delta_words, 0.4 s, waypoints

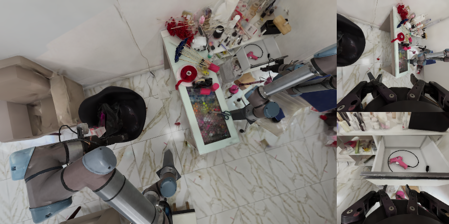R 961 1146 566, -15 87 47, 95 0 30, 60. L -221 580 -62, 56 82 14, 80 -58 19, 88. Camera 1114, 0 99 10, 100 0 0

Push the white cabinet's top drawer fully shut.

R left 6 down 27 away 22 tipaway 0 open 1 L tipaway 0 close 1
